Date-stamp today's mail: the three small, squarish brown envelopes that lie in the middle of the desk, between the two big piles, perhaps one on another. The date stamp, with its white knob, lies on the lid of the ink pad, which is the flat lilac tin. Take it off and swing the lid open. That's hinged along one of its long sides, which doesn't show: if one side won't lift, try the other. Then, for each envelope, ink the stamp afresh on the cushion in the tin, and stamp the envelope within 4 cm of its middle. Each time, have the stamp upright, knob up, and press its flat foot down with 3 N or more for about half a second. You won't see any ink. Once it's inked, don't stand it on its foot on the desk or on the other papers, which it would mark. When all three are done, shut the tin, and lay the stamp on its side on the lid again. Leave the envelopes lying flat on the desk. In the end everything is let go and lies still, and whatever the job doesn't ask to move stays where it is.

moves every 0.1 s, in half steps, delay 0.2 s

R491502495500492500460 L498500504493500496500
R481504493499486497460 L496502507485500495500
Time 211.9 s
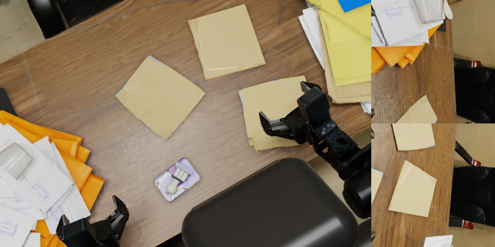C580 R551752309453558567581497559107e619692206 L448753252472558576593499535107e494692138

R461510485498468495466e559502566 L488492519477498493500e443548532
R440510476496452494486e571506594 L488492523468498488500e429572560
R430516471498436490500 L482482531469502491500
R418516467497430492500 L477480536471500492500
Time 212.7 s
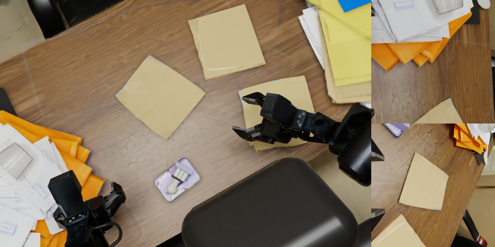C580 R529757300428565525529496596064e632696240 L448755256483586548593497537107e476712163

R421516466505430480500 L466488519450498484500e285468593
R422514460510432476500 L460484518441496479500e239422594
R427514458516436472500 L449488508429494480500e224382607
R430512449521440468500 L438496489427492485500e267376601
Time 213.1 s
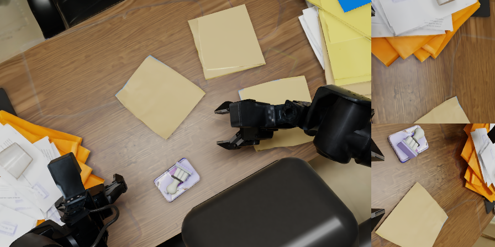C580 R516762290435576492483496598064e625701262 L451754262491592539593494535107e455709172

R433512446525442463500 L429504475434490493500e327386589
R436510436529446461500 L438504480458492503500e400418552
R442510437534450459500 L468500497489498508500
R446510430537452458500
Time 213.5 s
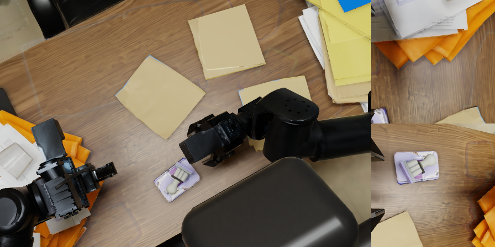C580 R506767278465593485444492583064e601705283 L443754261498600505592500540107e426696184

R448512435540452460500 Le479476501
R454510445539456464500 Le474468503
R459508457534462468500e337468476 L494498499
R469504473524474479500e400482467
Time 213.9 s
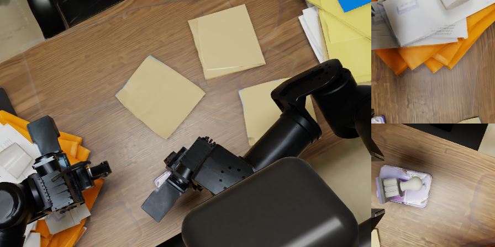C580 R498771263499600503420497560064e566703291 L443754261497600505592500540107e422691186

R481508479515484488500
R490504493507492495500 Le479472503
R502506492 Le479472503
R504502496 L494498499
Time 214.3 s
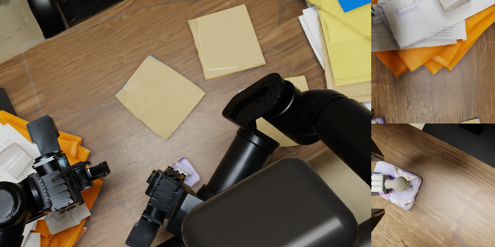C580 R493771260508598516412499548064e549700287 L444754261498600505592500540107e420689186

hold
hold
hold
hold
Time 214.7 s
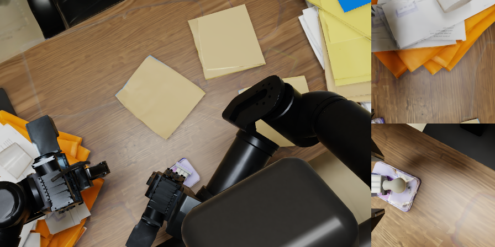C580 R494771259508598515412500548064e549701287 L443754261497600505592501540107e418687187

hold
hold
hold
hold
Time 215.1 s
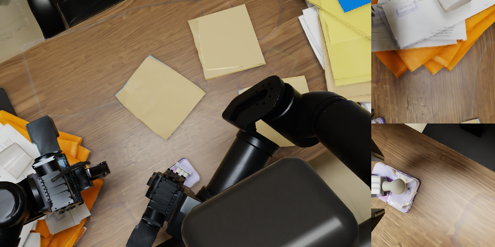C580 R494772259508598515412500548064e549701287 L443754261497600505592500540107e418687187

R498516499500504500484
R496532500500508500484
R495542497500508500489
R496544496
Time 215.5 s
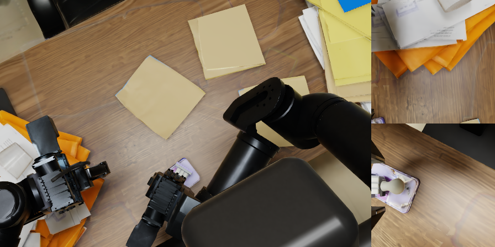C580 R494775259509598515413500550051e550703285 L443754261497600505592500540107e418687187

R501540494
R502534496
R500520500498502499464e516518477
R500506500498502499464e512512486
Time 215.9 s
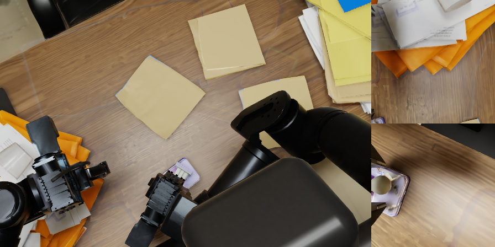C580 R493783259508598515414499551048e553707279 L443754261497600505592500540107e418687187

R504504500499502497476
R504502502501500498488
R504502502500500500488
R502502501500500500488
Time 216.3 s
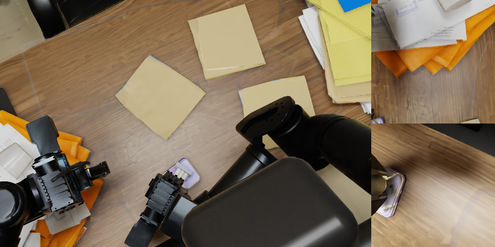C580 R493783259509598515414500552025e554708277 L443754261497600505592500540107e418687187

hold
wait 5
R502488501
R502472501
R499450511495502506490
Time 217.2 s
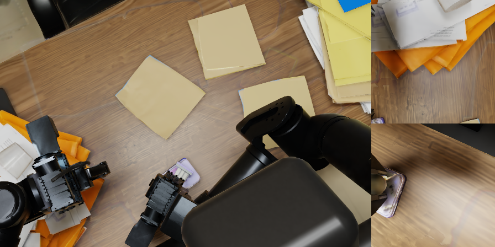C580 R494783258510598514415501552025e555708279 L443754261497600505592500540107e418686187

R502434519490502511490 Le484478505
R511450539477506524490 Le481472506
R518470552464508536490e661516532 L496498500
R543484566452514541490e709510512
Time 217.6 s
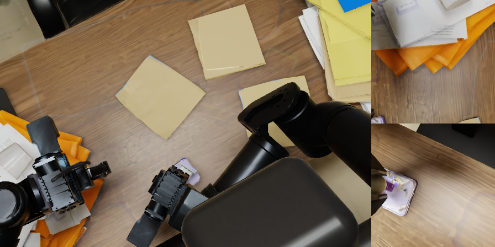C580 R494773261501600505415498552025e565706284 L443754261497600505592501540107e417685187

R551486568445514546490
R555484582447518547490
R554486588448518545490 Le486476506
R556492589448516545490 L511504501499500497500e488482510
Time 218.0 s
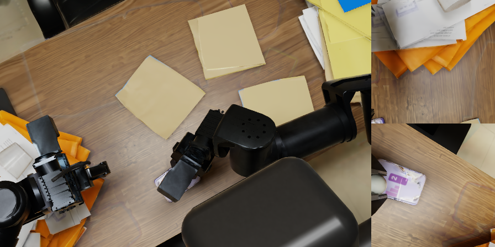C580 R501769272467589467420493559025e598705288 L443754261497600505592501540107e416683188

R555494591449518544490 L518508500495498497500
R555496591449516544490 L547524499490494493500
R553498590449516544490 L570536500487492491500
R541500574453514539490 L596548497480490487500
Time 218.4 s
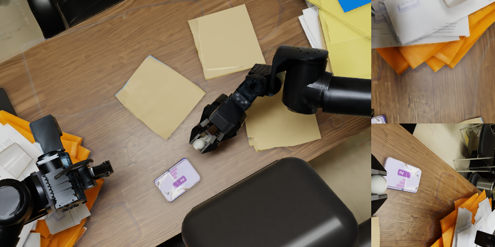C580 R511765287438552441428493569025e611701286 L447756262499600502591500542107e417684191

R529500562458512535490 L609556497476488486500e530540556
R513496545471510526490 L615560498476488486500e533536559
R500500531485508517490 L608558499477490488500
R496496516494504508490 L611556498478490486500
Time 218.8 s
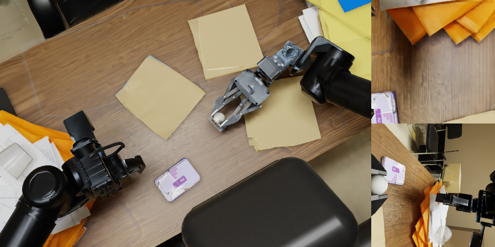C580 R519764299425515435434498576025e601706284 L468766262509599486587499550107e424694199

R491498509 L612558496476488486500
R494496504 L597552495479490489500e542522555
R496496503 L581544496482490491500e530510551
R496496503 L545530500488494496500
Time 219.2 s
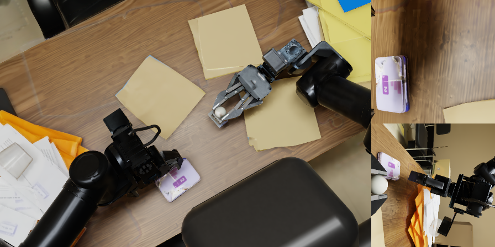C580 R519764300424511436436499577025e595709283 L491777261521594472582499557107e434702209

R496498503 L527520500492498498500
R498498504 L511510501
L502504501e492490512
L497504501e487488509
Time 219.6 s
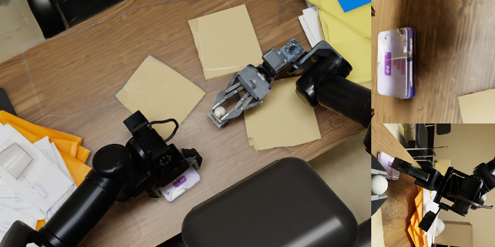C580 R519764300424511436436498577025e595708283 L498781261524591467581500559107e438703215

L493504501
L494504499
L494504499
L496502500
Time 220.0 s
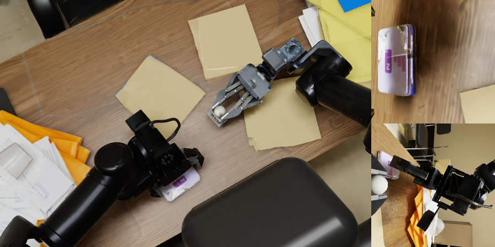C580 R519764301424511436436498577025e595708284 L498781261524591467581500559107e438703217

hold
hold
hold
hold
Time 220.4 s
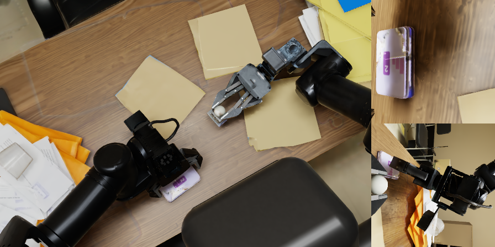C580 R519764301424511436436498577025e595708284 L497781261524591467581501559107e437702216

L500510500503498499500
L500518500
L496528496
L500532496498498499500e501494516
L502528496e499492520
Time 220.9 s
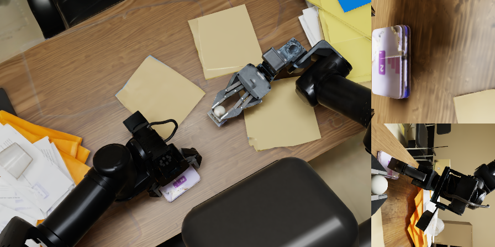C580 R519764301424511436436498577025e595708284 L497784262524592469580499560107e437702217

L496522500
L499512502
L503504499
L502502501500502500484
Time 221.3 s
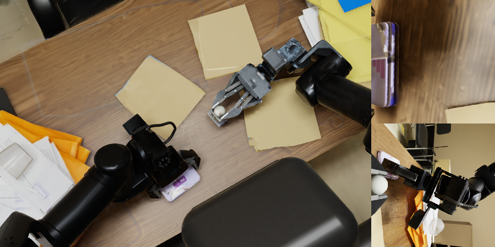C580 R519764301424511436436498577025e595708284 L497789261525591468579500561107e437701219

L502500501500502500484
L502500501502500501487
L500500500502500501493
L501500498500500500493
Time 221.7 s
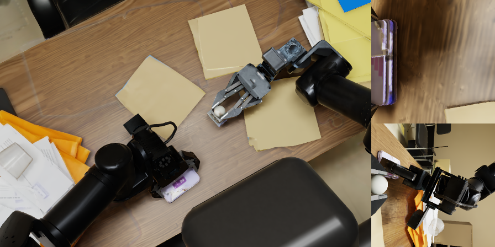C580 R519764301424511436436498577025e595708284 L497789262525592468579499561098e438702219

L501502498500500500494
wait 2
L500494500
L500488500
L500490500
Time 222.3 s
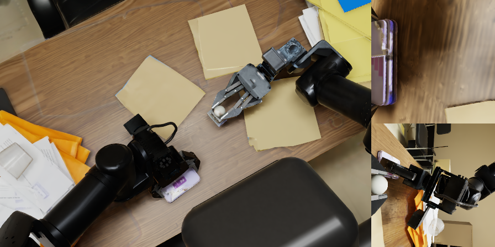C580 R519764301424511436436498577025e595708284 L497788261525592469580499561098e437701219

Le495494506
Le496494507
L496498503
L496498503
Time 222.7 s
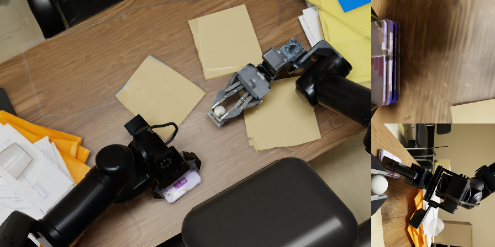C580 R519764301424511436436498577025e595708284 L497787261525591468580499561098e437701219

hold
hold
hold
hold
hold
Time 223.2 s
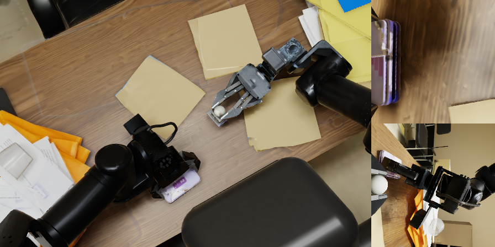C580 R519764301424511436436498577025e595708284 L497787261525592469579499561098e436701219

hold
L500498500504500504490
L499496502511500510490
L501492498522502518504
L503488495530502524500
L511484488533502523490
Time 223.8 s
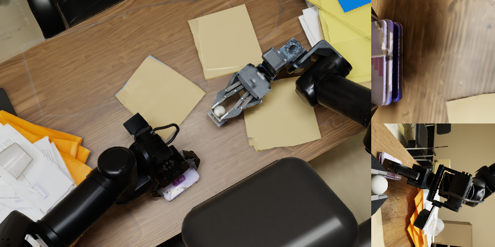C580 R519764301424511436436498577025e595708284 L496786263516596478579500561098e435701216

L511484488535502524490
L510486485534500526504e501508471
L511488483532500525500e507512477
L511490483532502525490
